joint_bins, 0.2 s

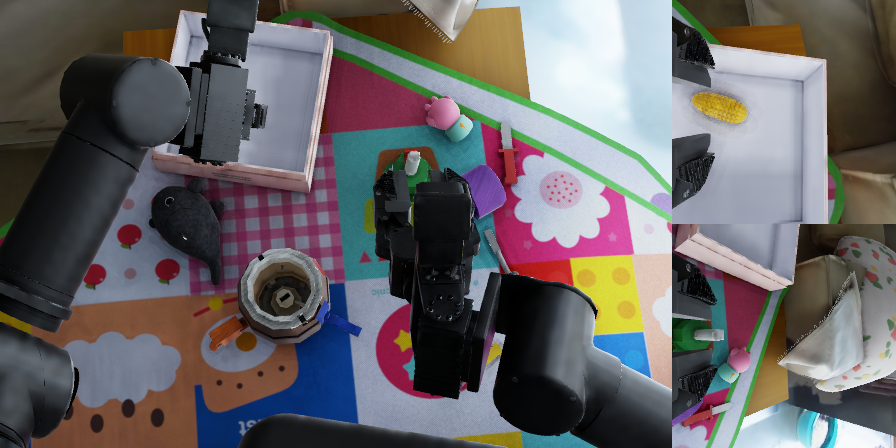R joints -9 -35 49 -126 -61 23 -72, 417 -99 140, 80 -6 -60, -7 -100 0, 27. L joints -48 16 -44 -68 83 67 59, 546 127 65, 36 11 -93, -18 -97 -18, 43. Camera 144 16 1115, 23 -2 -97, -9 -100 0

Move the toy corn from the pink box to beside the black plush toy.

128 128 128 128 128 128 128 86 121 123 120 148 116 121 108 129
